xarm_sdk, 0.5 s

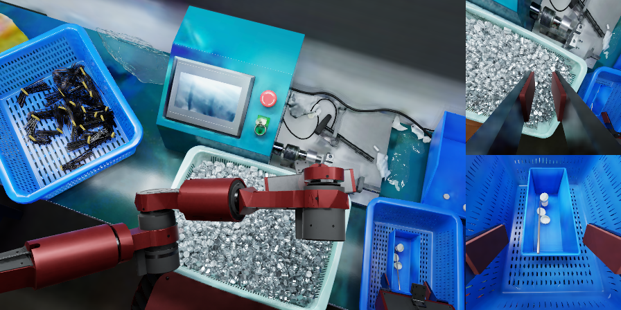R 385 -385 70, 67 9 -74, 14 -99 1, 91. L 463 -76 251, 21 3 -98, 41 -91 6, 20. Camera 173 -26 1096, 35 12 -93, 33 -94 0
right.set_servo_cartesian([384.6, -385.4, 69.7, 179.5, -42.3, 8.4])
right.set_gripper_position(843)
left.set_servo_cartesian([463.4, -76.1, 250.6, 176.4, -12.0, 24.9])
left.set_gripper_position(183)

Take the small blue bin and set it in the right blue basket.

right.set_servo_cartesian([385.7, -386.2, 78.0, 179.1, -42.1, 7.9])
right.set_gripper_position(846)
left.set_servo_cartesian([462.9, -74.5, 246.0, 176.8, -12.0, 24.7])
